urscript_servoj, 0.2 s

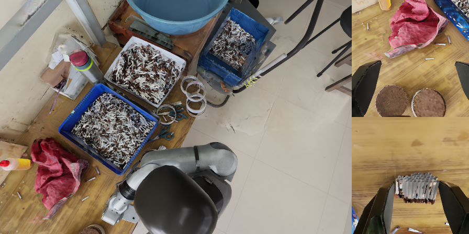R joints -123 24 101 43 8 -9 64, 173 179 20, 16 3 -99, -19 98 0, 45. L joints 18 80 72 3 -27 60 -84, 215 364 205, 71 -34 -62, -40 -92 4, 82. Camera 92 -36 794, 16 -20 -97, -75 -66 1
servoj([-2.1439, 0.4108, 1.7709, 0.7498, 0.1476, -0.1509, 1.1207]) # right
rq_move(114) # right
servoj([0.3069, 1.4045, 1.2636, 0.0478, -0.4758, 1.0429, -1.4577]) # left
rq_move(0) # left

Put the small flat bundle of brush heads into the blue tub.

servoj([-2.2013, 0.3640, 1.7232, 0.6882, 0.1673, -0.1436, 1.1585]) # right
rq_move(159) # right
